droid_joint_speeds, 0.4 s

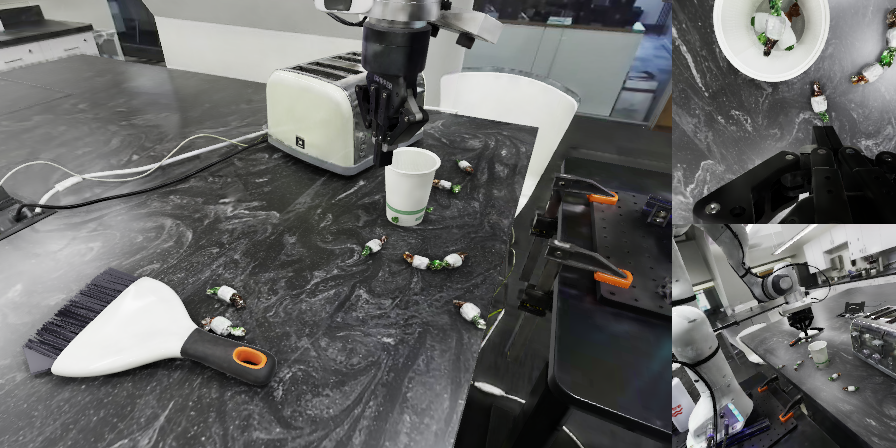R joints 4 5 12 -145 -3 152 -35, 454 124 149, 3 -2 -100, -79 61 -3, 3. Camera 305 581 385, 35 -73 -59, -90 -43 0

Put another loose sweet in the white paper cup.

[-0.02, 0.33, 0.04, 0.07, -0.15, 0.22, -0.25, 0.50]
